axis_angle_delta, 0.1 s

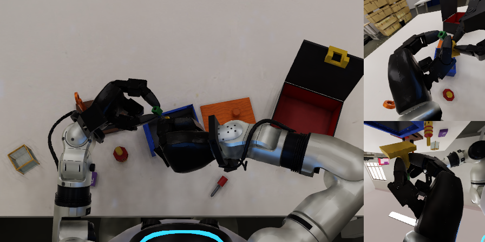R 263 6 105, 79 35 -51, -54 79 -30, 11, tips 6 76 128, 5 95 124, -40 44 61. L 287 38 140, -26 -97 1, -96 25 -13, 12, tips -1 -77 129, -1 -93 130, -41 -42 56. Camera 0 -15 874, 34 0 -94, -2 -100 -1

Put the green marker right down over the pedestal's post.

right rotation: 0.64 0.60 -0.48 0.1; gripper: 0.0; thumb: 0.0 0.0 0.0; index: 0.0 0.1 0.0
left position: -0.1 0.0 0.0; rotation: -0.46 0.89 -0.01 1.0; gripper: 0.0; index: 0.0 -0.1 0.0
